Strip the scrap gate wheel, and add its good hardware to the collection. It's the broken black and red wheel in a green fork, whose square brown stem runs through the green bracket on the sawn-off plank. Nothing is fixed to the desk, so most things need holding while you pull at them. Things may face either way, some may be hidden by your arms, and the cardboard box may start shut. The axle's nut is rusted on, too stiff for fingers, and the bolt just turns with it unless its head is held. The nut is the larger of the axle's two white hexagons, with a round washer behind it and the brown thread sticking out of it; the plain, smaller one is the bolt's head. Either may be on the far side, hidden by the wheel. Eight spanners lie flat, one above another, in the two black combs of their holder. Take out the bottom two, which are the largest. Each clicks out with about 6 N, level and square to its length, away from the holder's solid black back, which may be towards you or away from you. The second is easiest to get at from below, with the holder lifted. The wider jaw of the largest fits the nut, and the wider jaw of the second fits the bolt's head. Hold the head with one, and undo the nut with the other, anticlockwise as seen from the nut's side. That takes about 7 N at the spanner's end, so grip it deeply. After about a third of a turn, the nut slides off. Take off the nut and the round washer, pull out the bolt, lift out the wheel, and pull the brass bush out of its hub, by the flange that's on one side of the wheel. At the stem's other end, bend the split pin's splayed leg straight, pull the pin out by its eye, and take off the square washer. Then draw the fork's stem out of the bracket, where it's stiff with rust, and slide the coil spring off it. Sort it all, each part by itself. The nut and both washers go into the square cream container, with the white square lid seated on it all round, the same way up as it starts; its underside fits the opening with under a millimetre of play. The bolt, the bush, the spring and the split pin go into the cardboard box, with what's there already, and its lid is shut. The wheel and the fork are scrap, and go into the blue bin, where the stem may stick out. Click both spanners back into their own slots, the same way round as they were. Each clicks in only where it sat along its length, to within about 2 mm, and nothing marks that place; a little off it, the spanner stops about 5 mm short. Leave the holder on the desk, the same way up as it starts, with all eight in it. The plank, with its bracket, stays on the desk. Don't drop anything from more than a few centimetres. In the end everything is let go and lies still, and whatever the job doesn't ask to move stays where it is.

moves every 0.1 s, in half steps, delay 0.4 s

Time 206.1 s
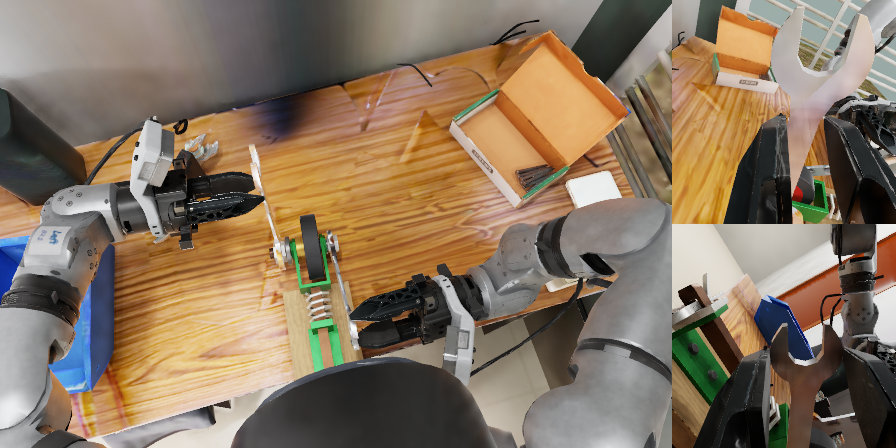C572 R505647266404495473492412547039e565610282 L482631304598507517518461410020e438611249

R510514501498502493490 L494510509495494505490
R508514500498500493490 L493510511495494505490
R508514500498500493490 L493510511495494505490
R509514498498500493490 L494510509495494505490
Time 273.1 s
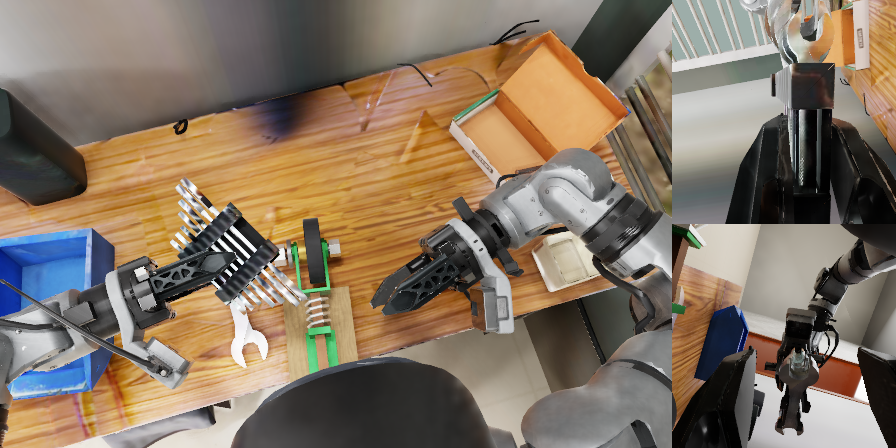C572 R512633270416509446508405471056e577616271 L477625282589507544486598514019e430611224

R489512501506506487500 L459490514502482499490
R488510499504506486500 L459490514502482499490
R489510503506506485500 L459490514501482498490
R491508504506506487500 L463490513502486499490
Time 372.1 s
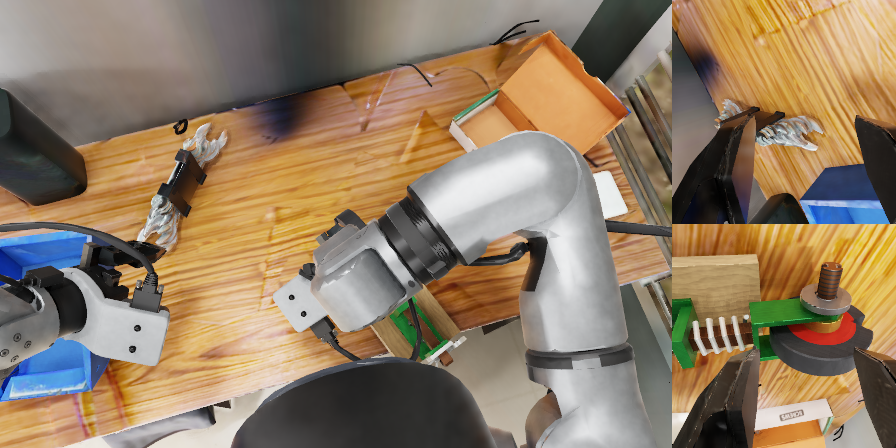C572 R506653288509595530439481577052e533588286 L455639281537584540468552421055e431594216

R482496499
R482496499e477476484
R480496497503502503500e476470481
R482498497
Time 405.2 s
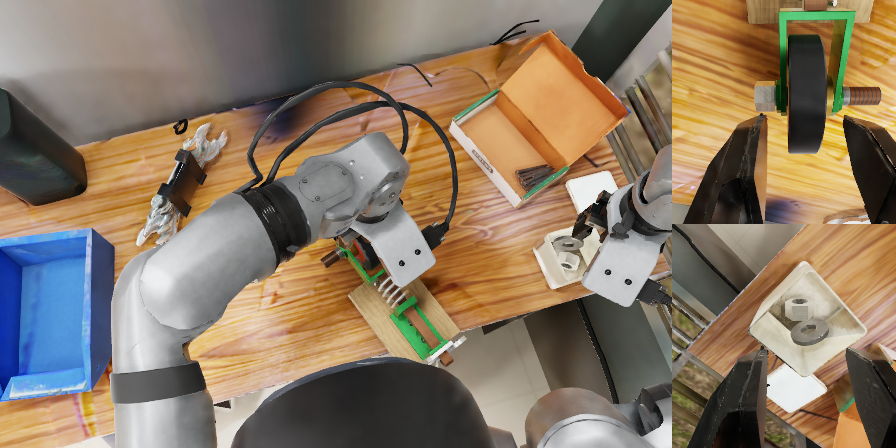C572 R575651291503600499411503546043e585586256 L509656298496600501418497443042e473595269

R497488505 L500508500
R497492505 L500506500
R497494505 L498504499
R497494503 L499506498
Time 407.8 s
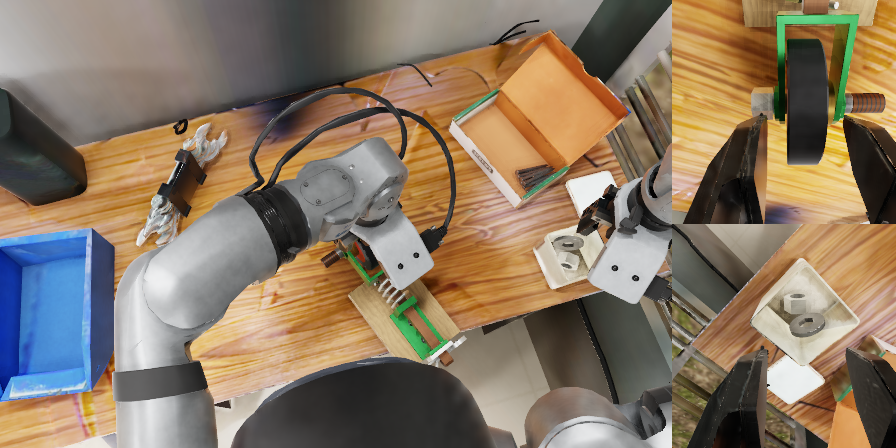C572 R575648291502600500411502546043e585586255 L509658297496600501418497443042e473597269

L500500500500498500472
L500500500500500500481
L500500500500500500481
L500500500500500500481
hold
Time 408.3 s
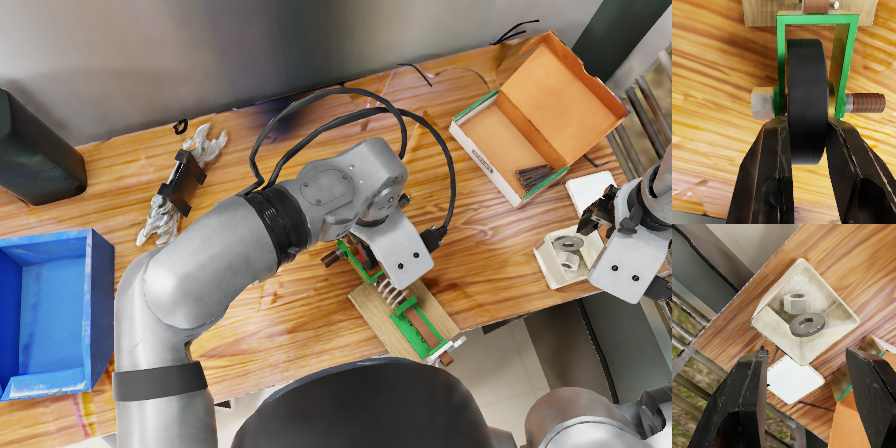C572 R575648291502600500411502546043e585586255 L509658297496600501418497443019e473597269

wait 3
L489500501500510500490
L476500504500518500490
L465500505499526502490
L464502505501524504490
R487502501500500506500 L470502502499516504490
R475504502503502513500 L481502501499510504490
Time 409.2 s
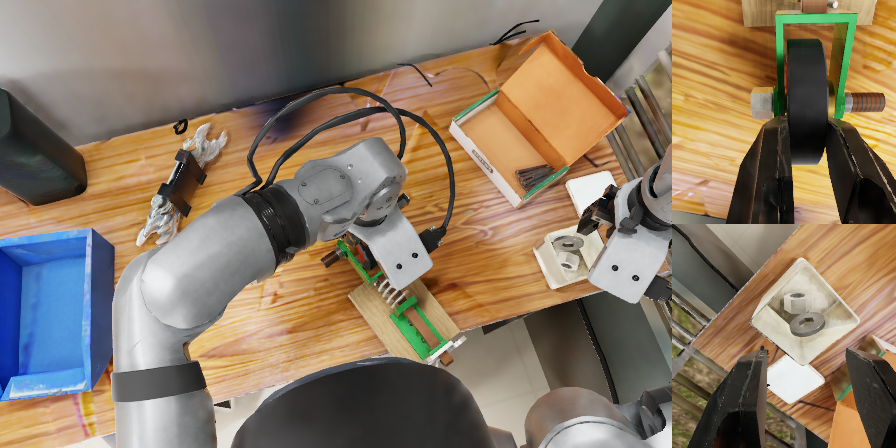C572 R575648291502600500411502546043e585586255 L509658297497600501416498445019e472596269

R465506501503502519500 L485502500499506504490
R468508498502502517500 L487502501
R470510496502504517500 L487502501
R468510496501504519500 L489502501
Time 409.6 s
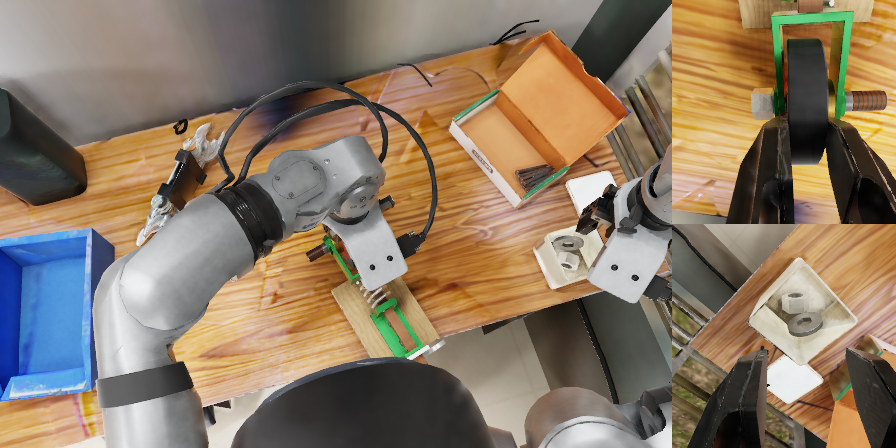C572 R574648291501600500411500546043e585586255 L505658298498600502411499455019e469596268

R464510496501504521500 L489502501
R462510496501504521500 L489502501
R470510496500504516500 L489502501
R468510496499504518500 L491502502
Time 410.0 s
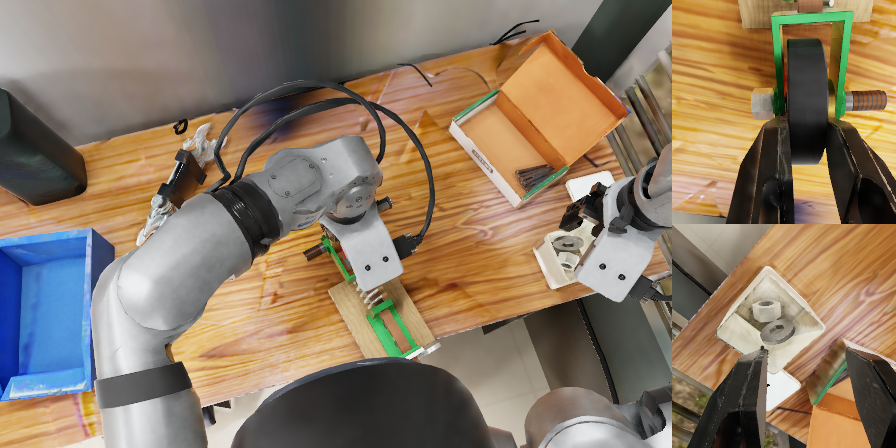C572 R569649292491599504412490547043e585586255 L504658298498600502410499457019e469596268

R468510496501504519500 L492502500
R462510496501504521500 L494502500
R462510496501504521500 L496500499
R472510495500502516500 L496500499
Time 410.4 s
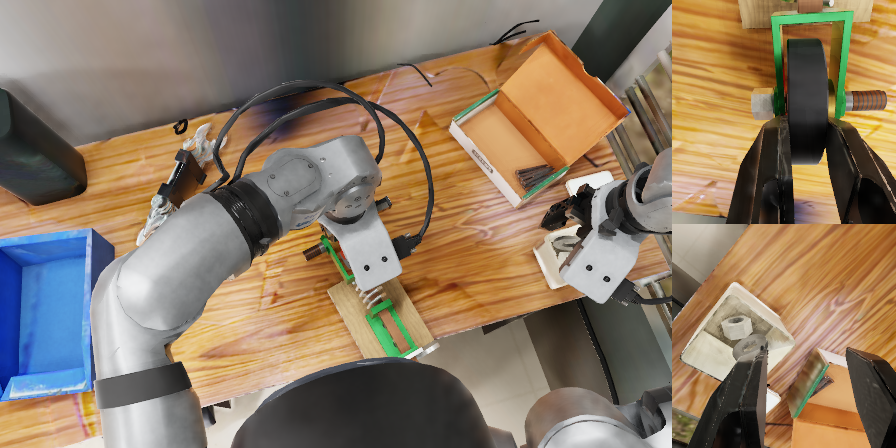C572 R563650293480598506415480548043e585586255 L504658298498600502409499458019e469596268

R470508496502502517500 L496500499
R468510496501502519500 L496500499
R466512495501502519500 L496500499
R464512495501502521500 L496500499
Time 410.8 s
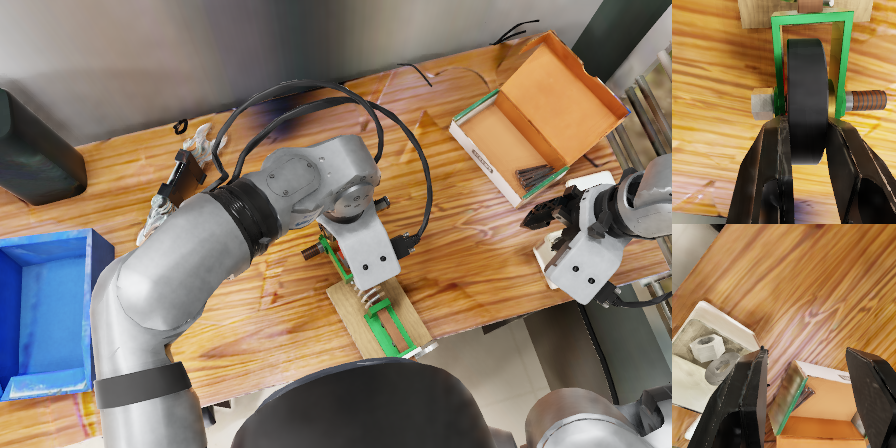C572 R558651293470595509419469549043e585586256 L504658298497600502410498457019e469596268

R472510495500504515500
R472510495500504515500
R470510496500504516500
R466510495501502521500
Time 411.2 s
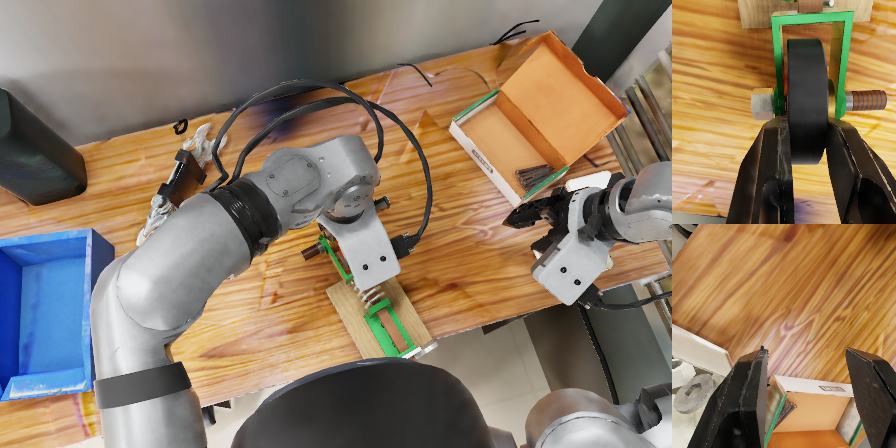C572 R553652294459591512423459549043e585586257 L503658298497600502410498457019e469596268

R464510495501502521500
R472508495500502515500
R472510495500504515500
R470510496502504517500
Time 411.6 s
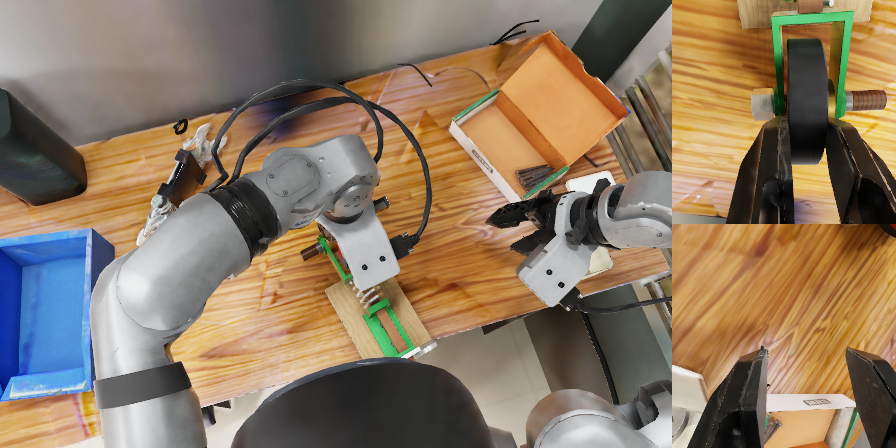C572 R547653295451586515429451550043e584586258 L503658298497600502410498457019e469596268

R466512495501504519500
R468510496503504521500
R474508495500504516500
R476508496500504515500
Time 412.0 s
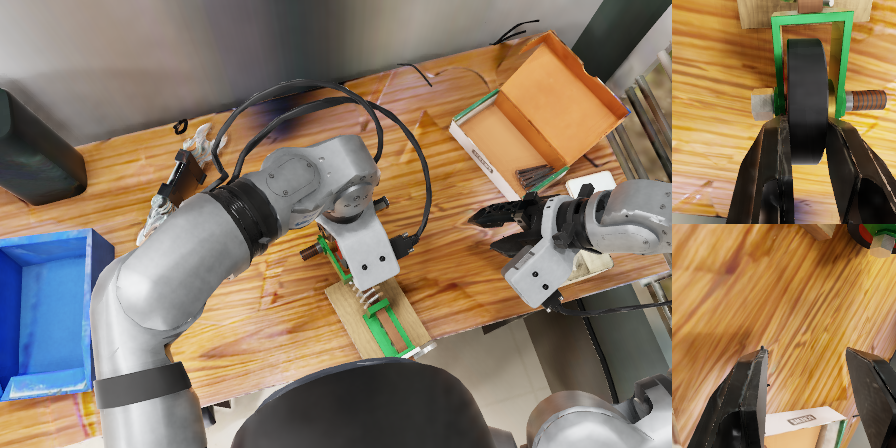C572 R542654295443580517435443549043e583587261 L503658298496600502410497457019e469596268

R472508497502504517500e499516510
R468508496501504521500e498518514
R460500504506502522500
R463492509507500519500
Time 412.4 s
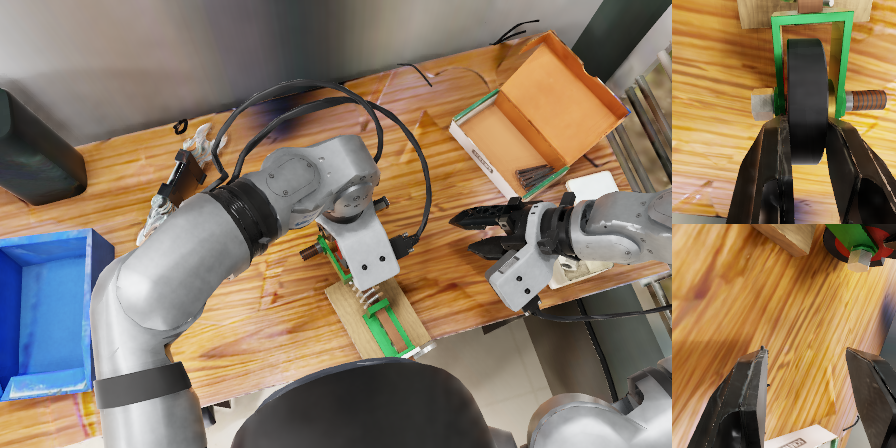C572 R537655295435573519442435548043e582588264 L503658298496600502410497457019e469596268

R475502502504504516500
R476504498502504515500
R474506497502502515500
R476504498502502515500
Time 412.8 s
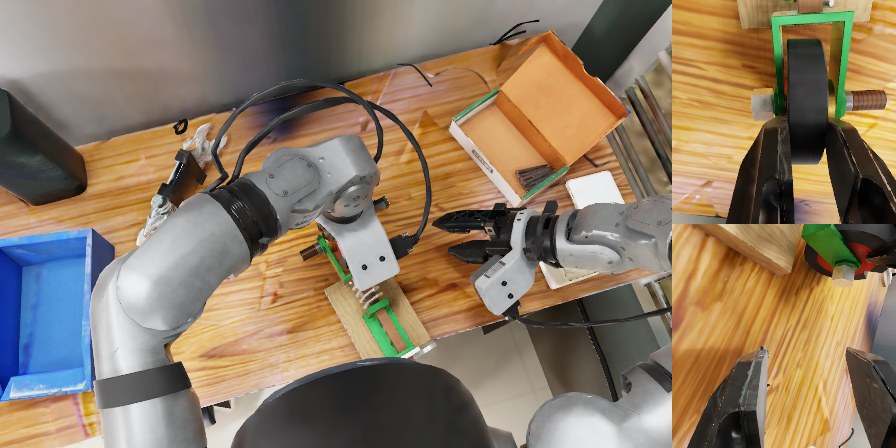C572 R531657295427565521450428548043e581590267 L503658298496600501410497457019e469596268

R480504499501502513500
R484504500501504511500
R487502501502504509500
R489502501502504509500
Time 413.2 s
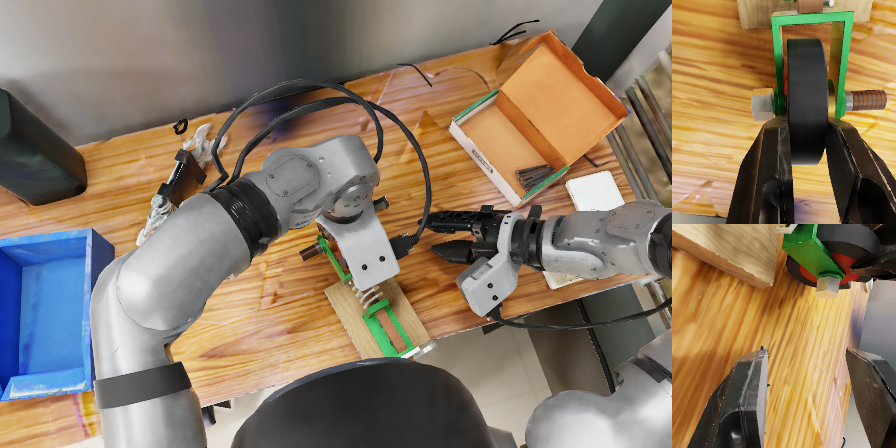C572 R526657295422558523457423547043e579593270 L503658298496600502410497457019e469596268

R490502499500504508500
R490504499500502508500
R492504500500504506500
R492504500500504506500
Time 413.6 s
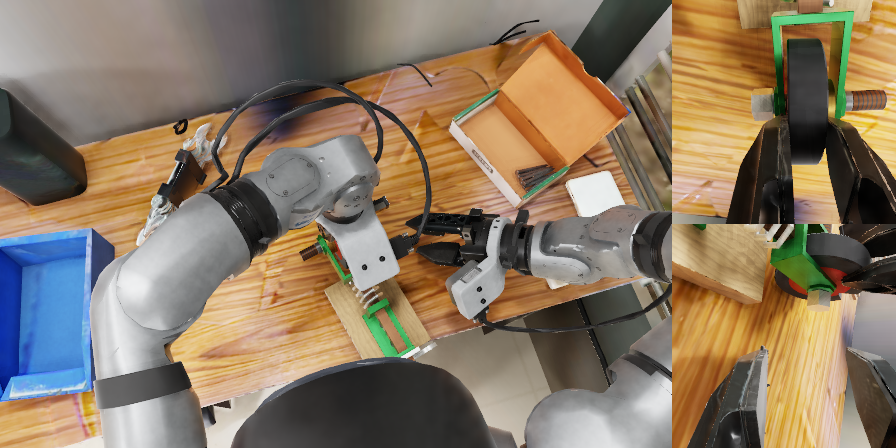C572 R523658295418552525463420546043e578595272 L503658298496600502410497457019e469596268

R494502500500504506500
R492502500498502506500
R492502500498502506500
R492504500498504506500
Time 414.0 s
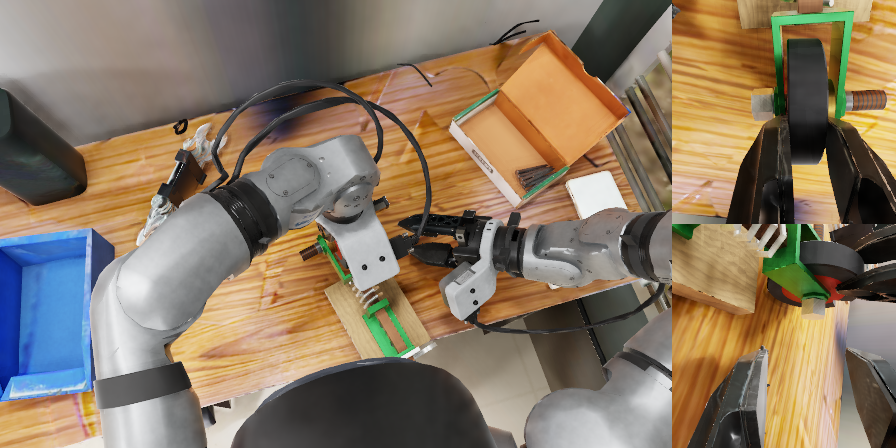C572 R521658296416548526467417545043e577596274 L503658298496600502410497457019e469596268

R492504498500504506500
R494504500500504506500
R492502500500504506500
R492502498500502506500
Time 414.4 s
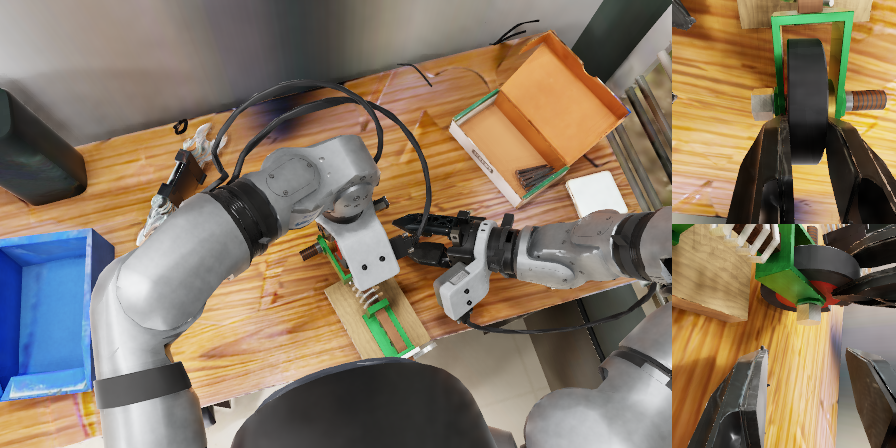C572 R519658296414545526470416545043e576598275 L503658298496600502410497457019e469596268

R498502499
hold
R502502499
R502502494
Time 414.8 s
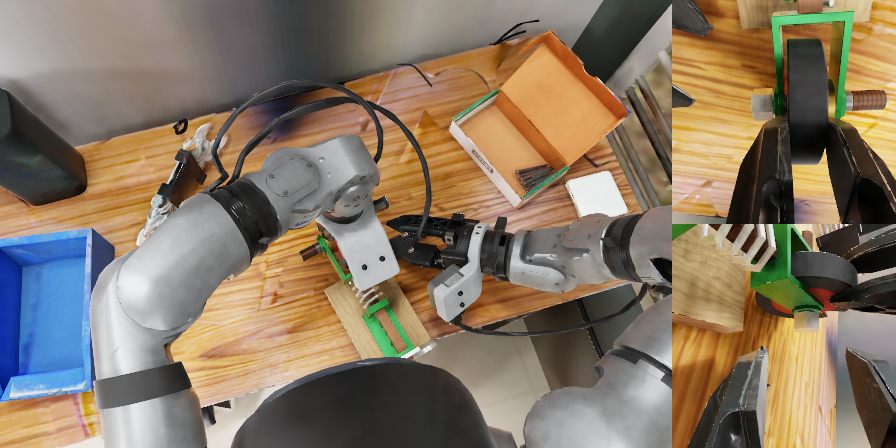C572 R517659296413541527474414545043e575600276 L503658298496600502410497457019e469596268

R502502494
R503502495
R505502497
R503502497
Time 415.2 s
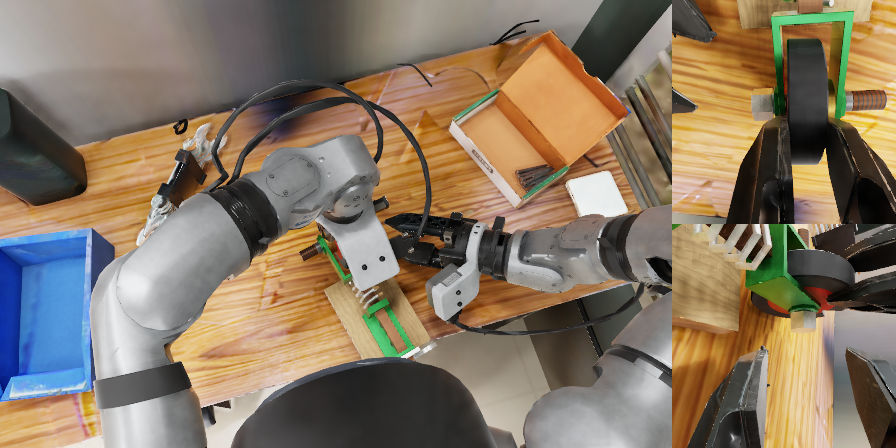C572 R516659296413539528475414544043e575600276 L503658298496600501410497457019e469596268

R503502497
R503502495
R503502497
R503502495
R503502497
R503502495
R503504497
R503502495
R503502497
R503502497
R505502497
R503502497
R503502495
R503502497
R503502497
R505502497
R503502495
R496506501
R488508505498498499500
R485510510498496501500
R487510511
R487508509496498501500 L498500499
R488508507496498499500
R490508508
R490506508498498499500
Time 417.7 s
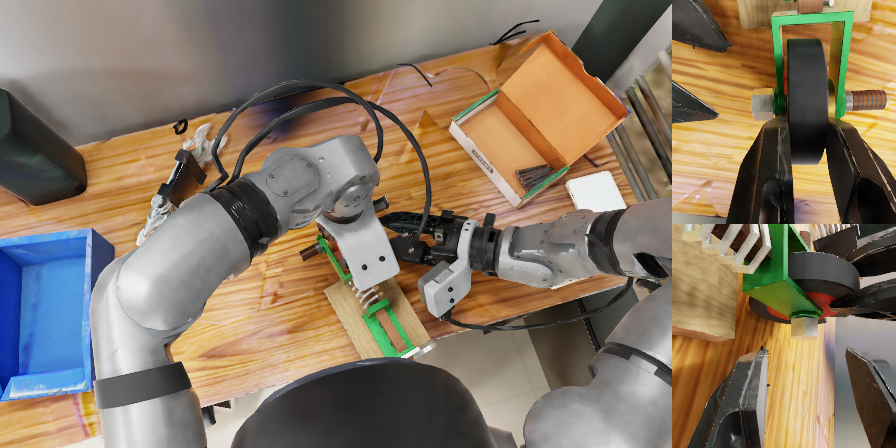C572 R514660297412539526475414543043e573602278 L503658298496600501410497457019e468596268

R492504506
R495502505
R495502503
R493504502
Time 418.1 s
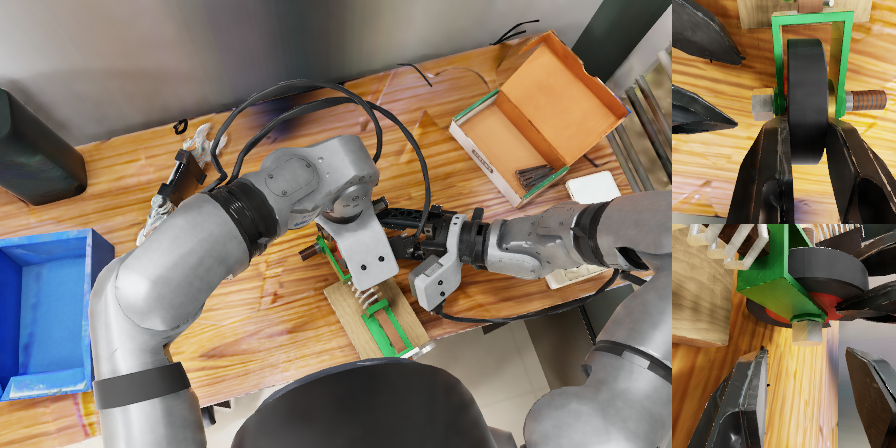C572 R511661299411539524474414544043e571604279 L503658298496600501410497457019e468596268

R491504502
R493504502
R495506503
R493506502
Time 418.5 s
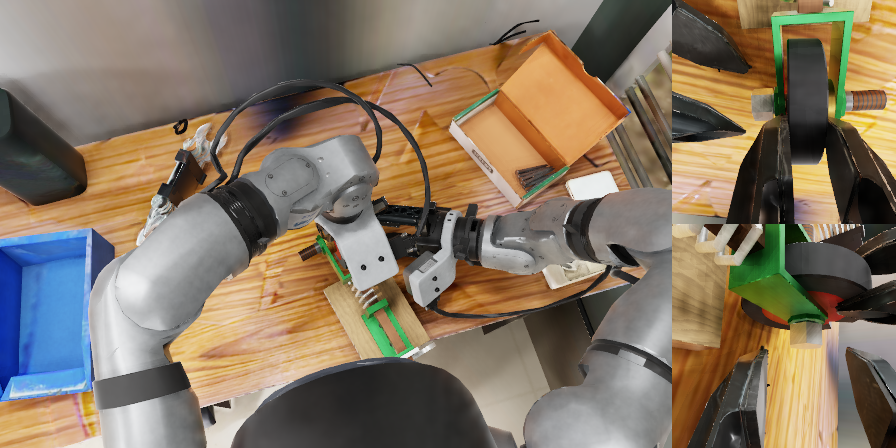C572 R510662300411539523473414543043e569604280 L503658298496600501410497457019e468596268

R493506502
R493506504
R495506505
R495506503
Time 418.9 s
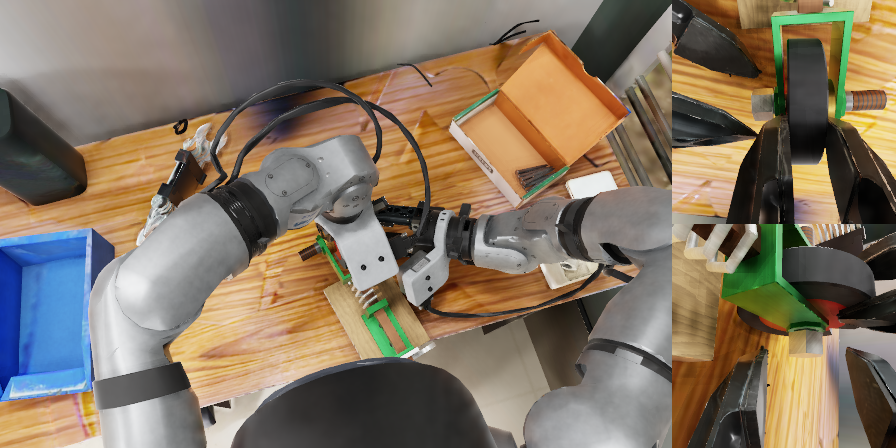C572 R508662300411539523474414543043e568605281 L503658298496600501410497457019e468596268

R499504502
hold
hold
hold
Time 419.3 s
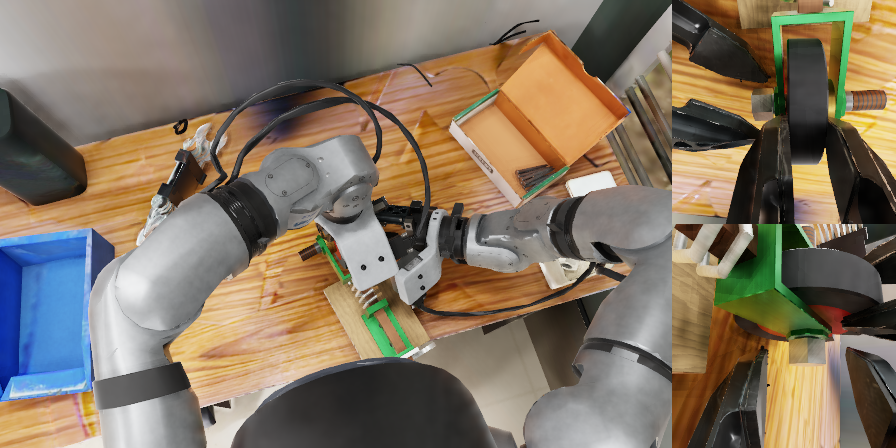C572 R506663300411539523474414543043e567606282 L503658298496600501410497457019e468596268

R502502499500500500460
R502502499500500500460
R502500501500500500472
R501502498498498499482
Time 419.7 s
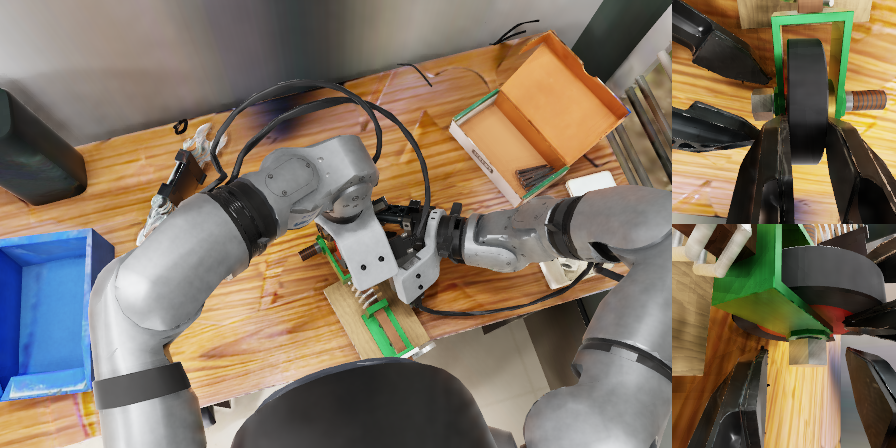C572 R506663301411539523474414544043e567606282 L503658298496600501410497457019e468596268

R501502498498498499482
R501502498500498500482
hold
hold
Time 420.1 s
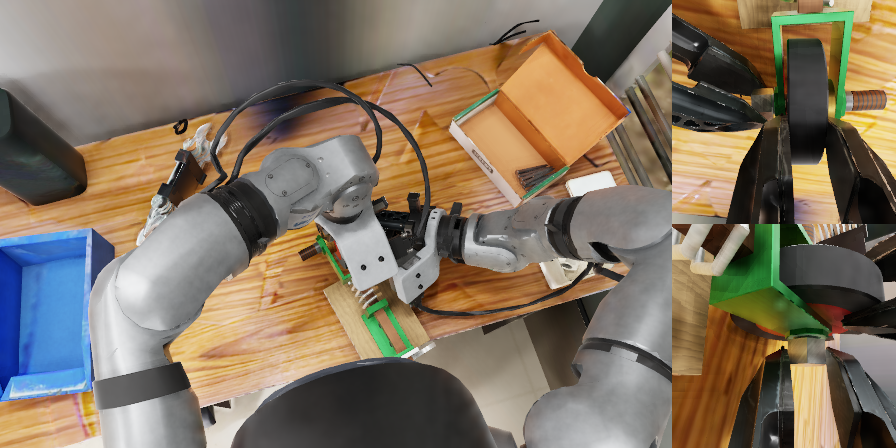C572 R506663301411539524474414544020e567606282 L503658298496600501410497457019e468596268

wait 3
R514500504
R522502510
R529502514
R535502518
R538502521
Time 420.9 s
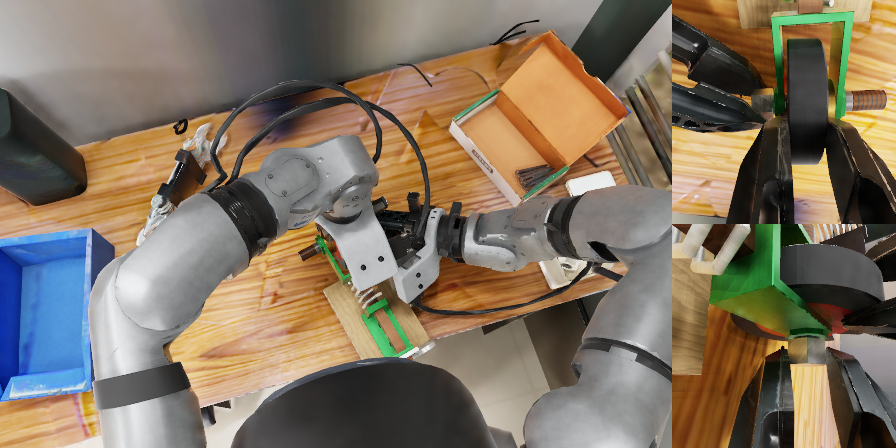C572 R506663301411538523474414544020e566607282 L503658298496600502410497457019e468596268

R538502521
R536502520
R535502518
R535502518
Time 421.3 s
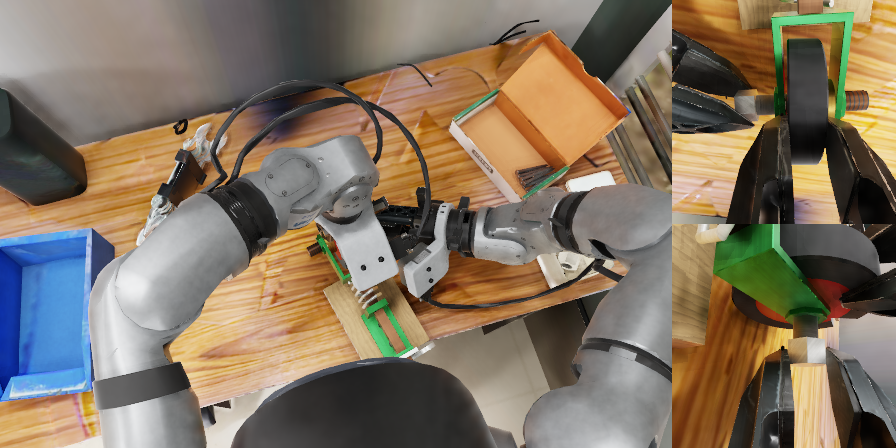C572 R509663303410537522475414544020e567607282 L503658298496600502409497458019e468596268

R529502516
R527502514
R524504513
R520504510
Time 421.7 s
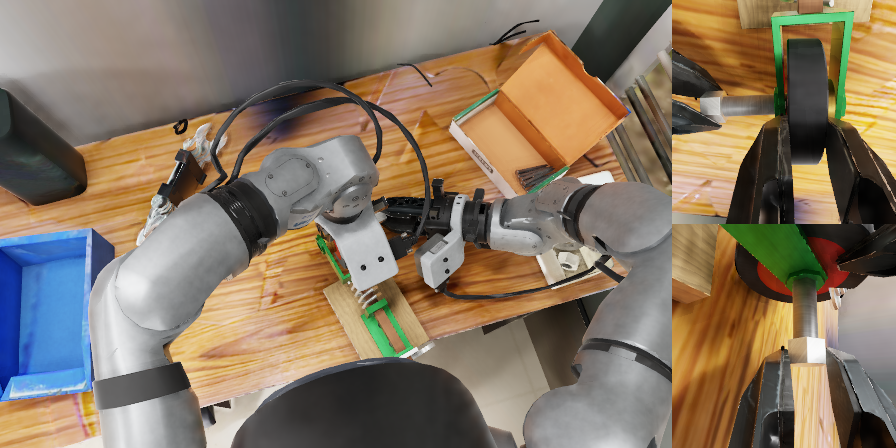C572 R513663305410537522475414544020e567608281 L503658298496600502410497457019e468596268

R518504509
R520502510
R518502509
R516502509
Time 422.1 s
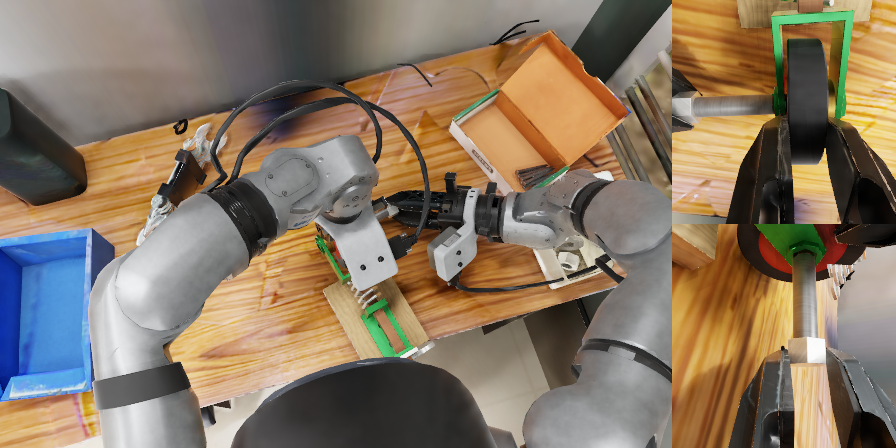C572 R517663307410537522475414544020e567609281 L503658298496600502410497457019e468596268

R514504508
R514504508
R516504509
R516502509
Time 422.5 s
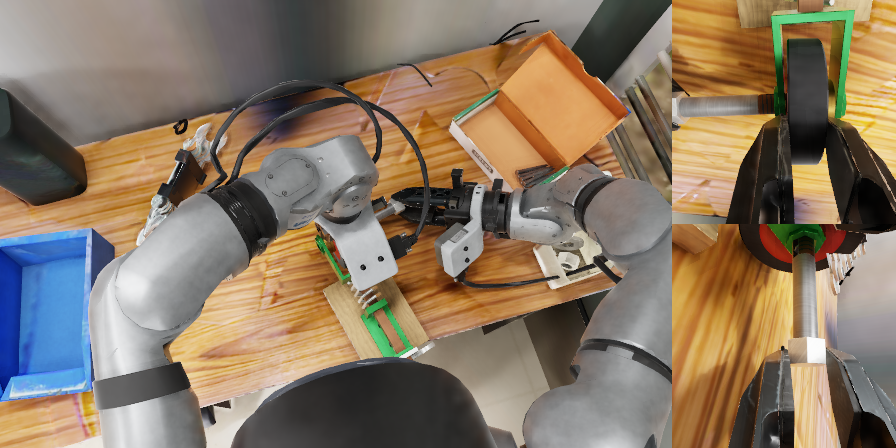C572 R519663308410538522475414543020e567610281 L502658298496600502410497457019e468596268

R516502509
R516502509
R512498507
R512496509
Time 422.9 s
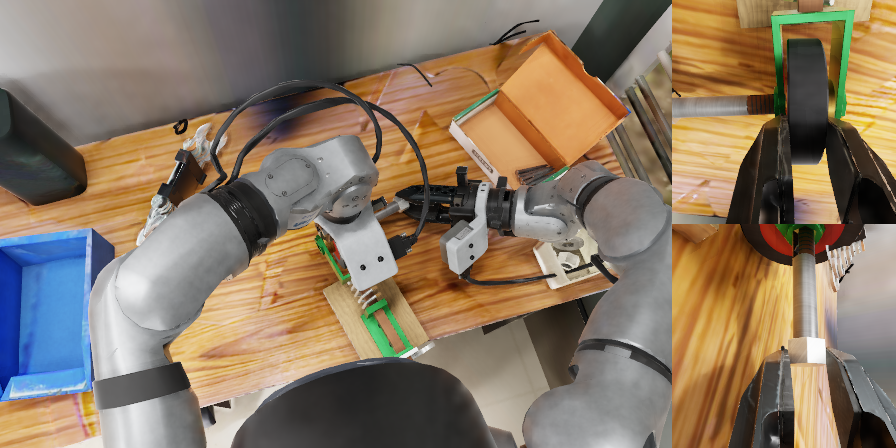C572 R520663309410537522475414544020e567611281 L502658298496600502410497457019e468596268

R510496509
R507496506
R505496505
R503496503
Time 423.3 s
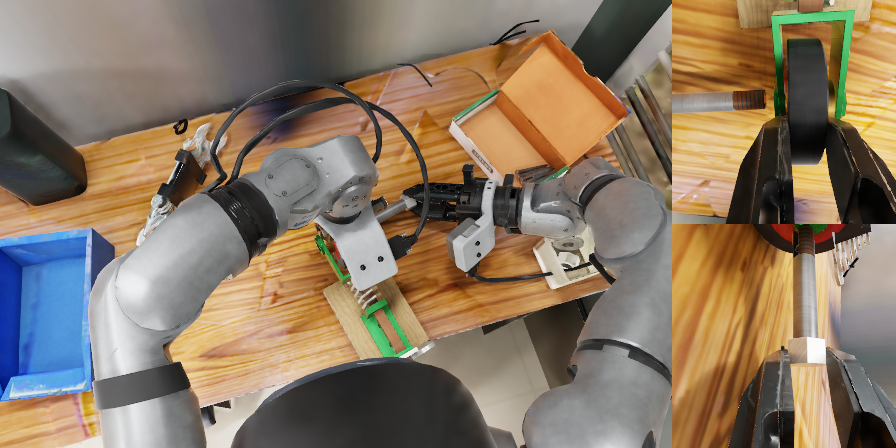C572 R523664310411539522473414544020e566612281 L502658298496600502410497457019e468596268

R503496505
R501496504
R501496504
R501496502
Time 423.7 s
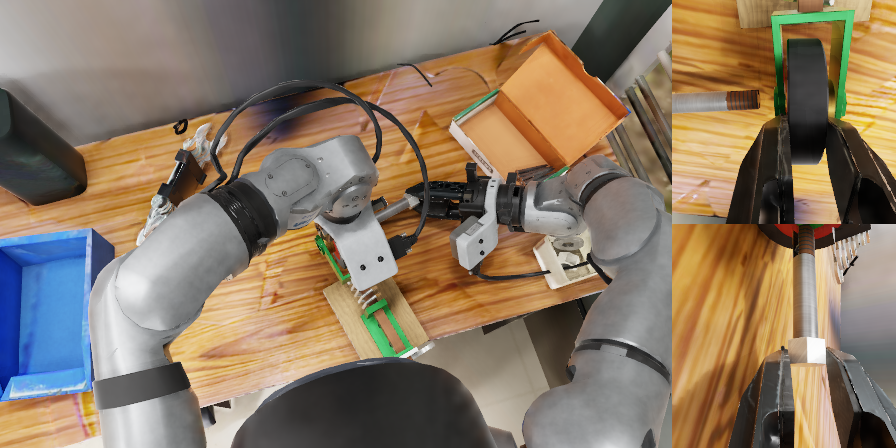C572 R524664310411539522473414544020e566612281 L502658298496600502410497457019e468596268

R501496502
R501496502
R503496505
R503496505
R503496505
R503496505
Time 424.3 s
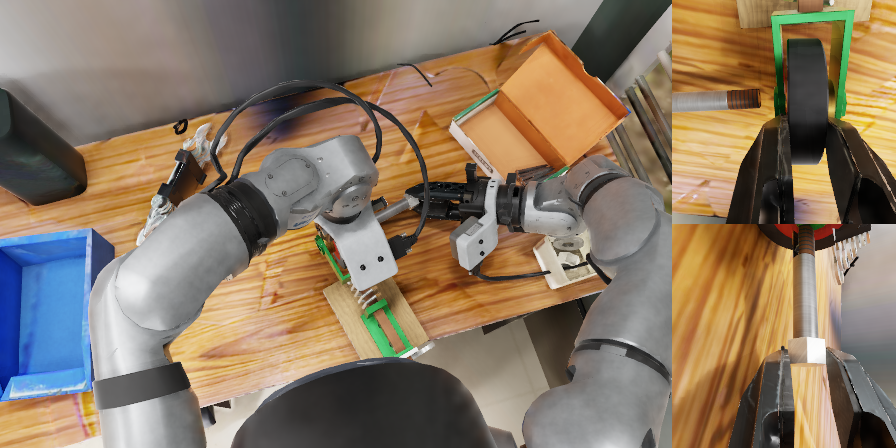C572 R523664310410539522473414544020e566613281 L502658298496600502410497457019e468596268

R503496505
R503496505
R503496505
R503496505
R501496504
R501496504
R501496504
R501496504
R501496502
R499496502
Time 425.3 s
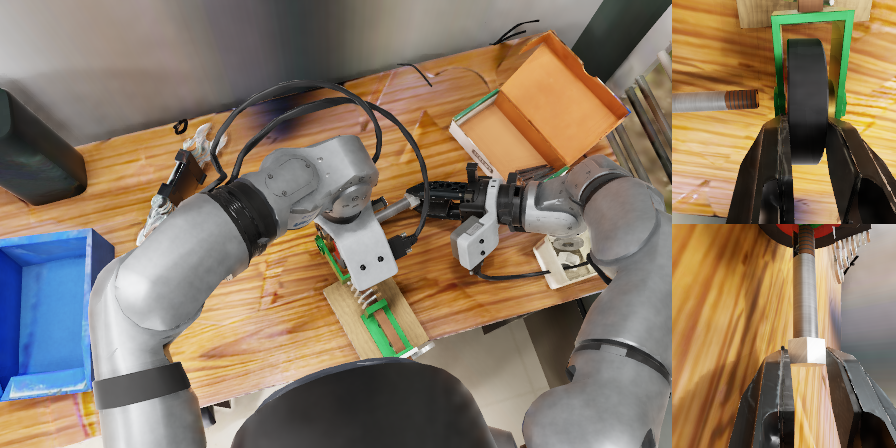C572 R524664310411539522473414544020e566613281 L502658298496600502410497457019e468596268

R499496502
R499496502
R501496504
R501496504
R500450506 L500474500
R500404506 L500448500
